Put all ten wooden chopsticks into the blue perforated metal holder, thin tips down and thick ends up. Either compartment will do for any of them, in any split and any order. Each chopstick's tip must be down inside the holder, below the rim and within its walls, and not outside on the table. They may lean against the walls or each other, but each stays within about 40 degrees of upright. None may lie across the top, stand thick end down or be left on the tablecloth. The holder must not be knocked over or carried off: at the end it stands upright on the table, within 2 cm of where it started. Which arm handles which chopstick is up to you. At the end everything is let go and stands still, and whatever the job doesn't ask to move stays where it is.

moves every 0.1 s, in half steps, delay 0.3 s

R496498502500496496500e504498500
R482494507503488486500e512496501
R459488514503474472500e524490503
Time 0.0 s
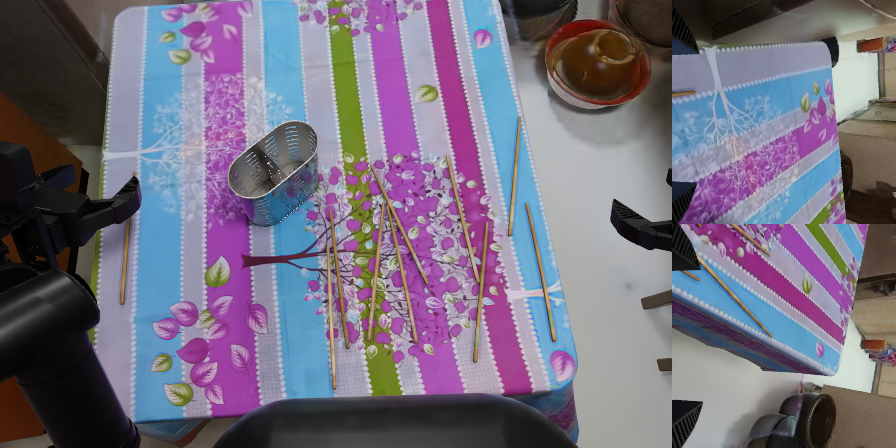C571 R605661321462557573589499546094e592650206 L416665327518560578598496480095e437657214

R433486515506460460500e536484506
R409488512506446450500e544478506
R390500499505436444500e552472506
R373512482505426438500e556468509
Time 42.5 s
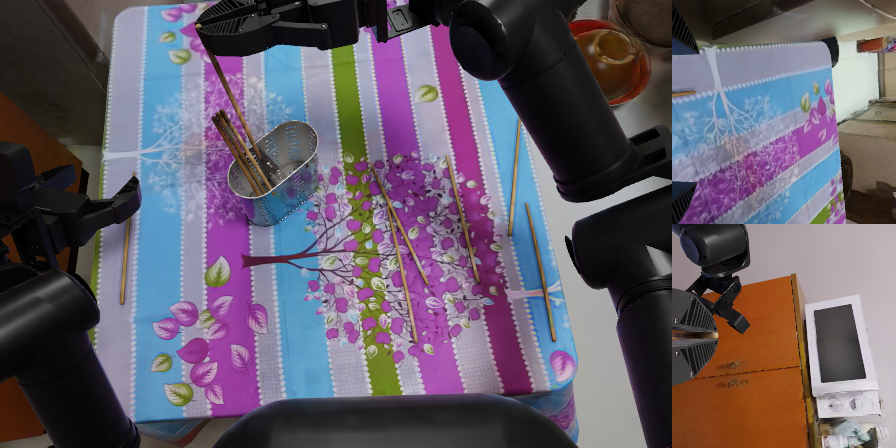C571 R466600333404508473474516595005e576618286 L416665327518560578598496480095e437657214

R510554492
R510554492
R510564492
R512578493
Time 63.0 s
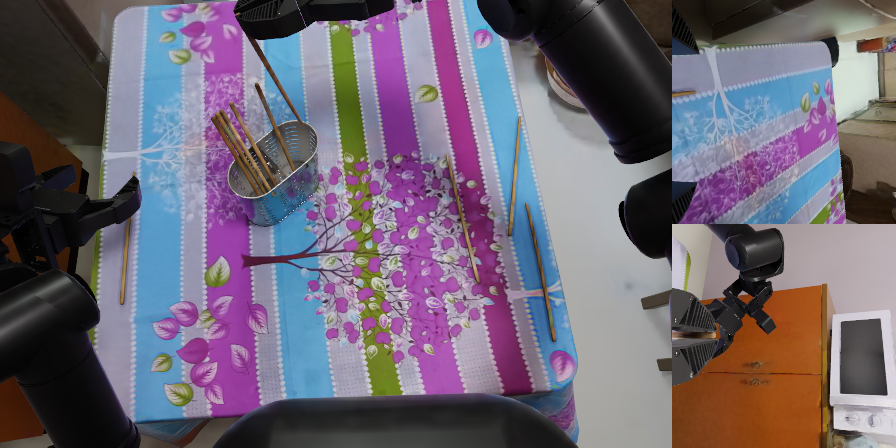C571 R475599339407518468469508595005e582603291 L416665327518560578598496480095e437657214

hold
hold
hold
hold
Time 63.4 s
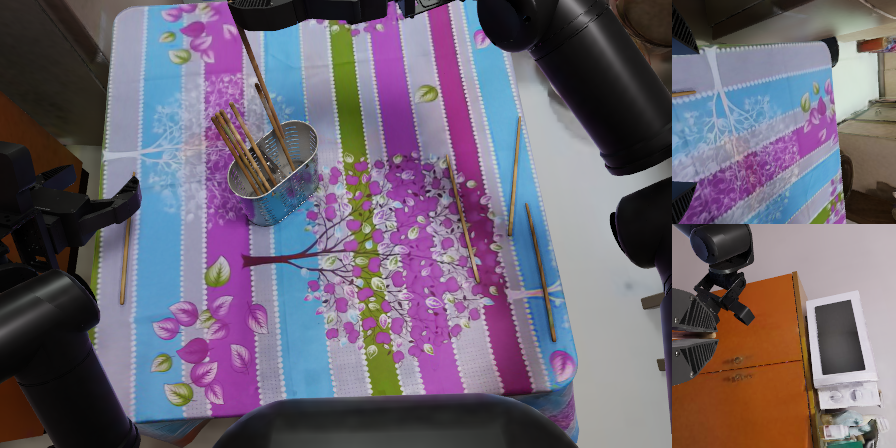C571 R474598340404509472474518595005e583607290 L416665327518560578598496480095e437657214

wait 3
R504530496
R508558490
R511580488
R509578488
R509578488
R508554492
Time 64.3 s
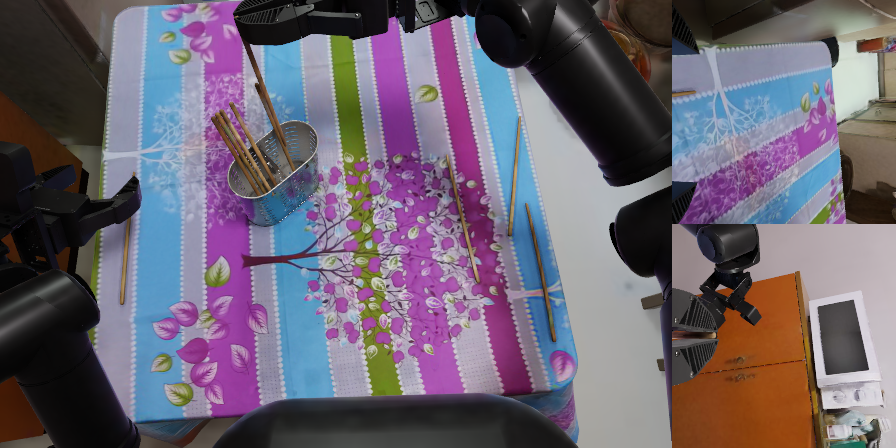C571 R475604339404508473474517595005e584610288 L416665327518560578598496480095e437657214

R508556492
R510564492
R510576490
R510564492
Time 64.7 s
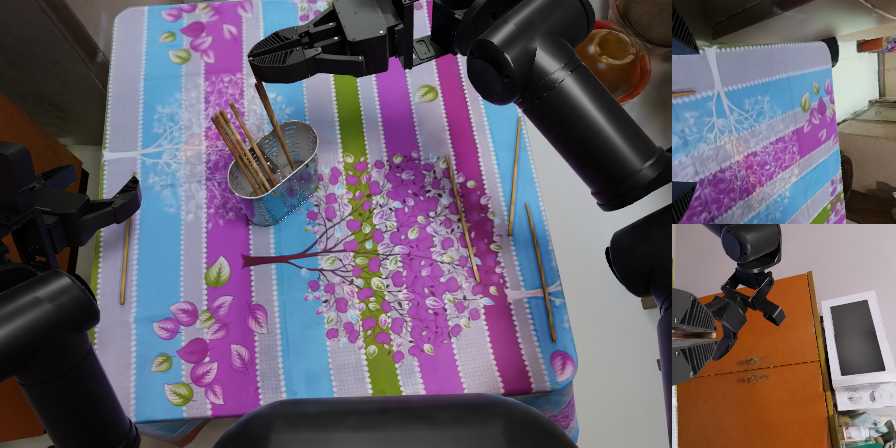C571 R476617337404508472474517595005e585616285 L416665327518560578598496480095e437657214

R508554494
R506534496500500500522
R502516498500500500522
R500504500500500500518
